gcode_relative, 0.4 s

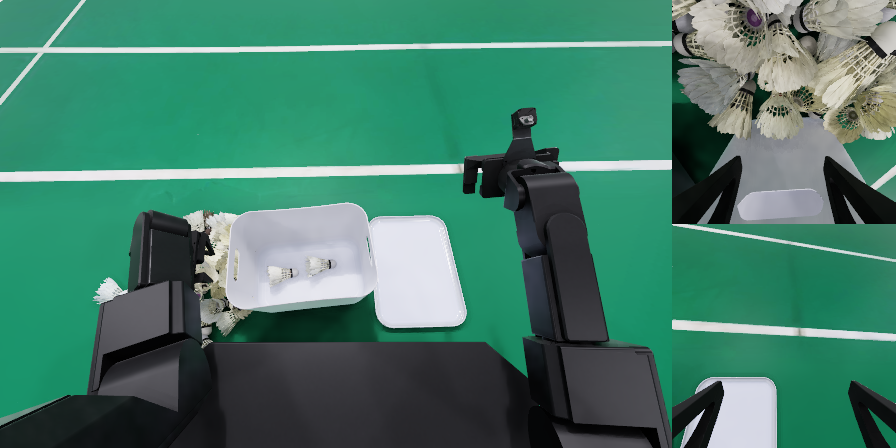R 601 -281 369, 83 -11 -54, -2 -98 17, 99. L 482 317 144, 9 -26 -96, 99 11 6, 63. Base. Camera 219 24 798, 50 0 -86, 0 -100 0

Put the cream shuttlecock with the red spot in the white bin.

T2 G91 G1 X1.2 Y2.7 Z-4.5 A0.5 B-0.5 C0.2 S64.1
